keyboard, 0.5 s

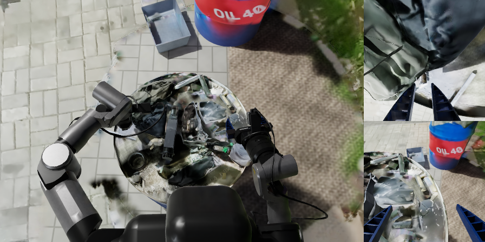R 221 1059 366, -16 59 79, 98 1 19, 102. L -238 1161 402, -1 100 9, 24 9 -97, 25. Camera 1201, -1 95 32, 100 1 0

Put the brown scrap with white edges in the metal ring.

L> a1 f22 w2 x1
